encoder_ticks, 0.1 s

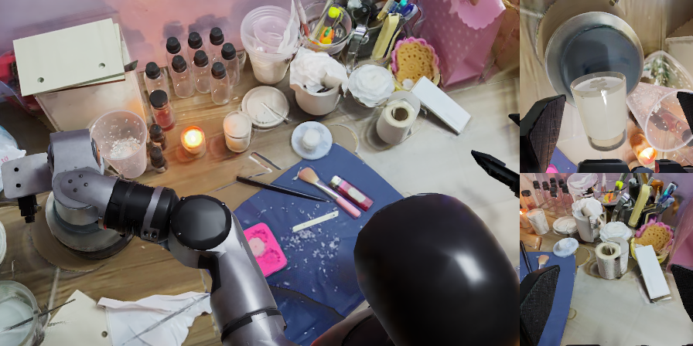R joints 5 -26 -57 -33 19 52 69, 230 -274 178, 88 38 -29, 39 -92 -5, 82. L joints -98 21 92 35 -3 63 73, 379 299 160, 28 15 -95, 96 -14 26, 82. Camera -43 183 987, 38 -14 -91, -35 -94 0
2109,1758,1398,1675,2262,2636,2828,82,936,2286,3100,2441,2016,2766,2881,82

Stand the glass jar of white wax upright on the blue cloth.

2109,1758,1398,1675,2262,2636,2828,82,907,2293,3115,2468,2019,2733,2917,82
